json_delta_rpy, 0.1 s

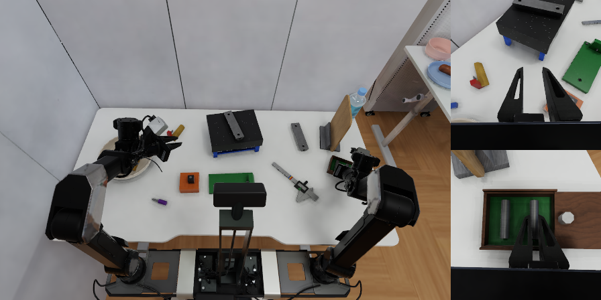R 333 -458 21, 66 -30 -69, -42 -91 0, 11. L 358 181 168, 56 -68 -47, -78 -63 -1, 27. Camera -133 22 853, 56 -1 -83, 0 -100 1

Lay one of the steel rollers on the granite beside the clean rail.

{"right": {"position": {"x": -1.3, "y": 3.6, "z": 11.8}, "rotation": {"roll": 0.3, "pitch": 0.6, "yaw": 0.3}, "grip": 0.00}}
